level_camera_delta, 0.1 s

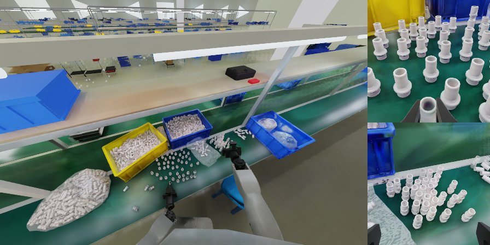R 378 752 438, 10 44 89, 99 -17 -3, 89. L -106 943 216, -11 20 97, 99 1 11, 15. Base. Camera 981, 0 72 69, 100 -1 0

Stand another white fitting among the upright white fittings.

R500500500500500500500 L500500500500500500515 B500500500
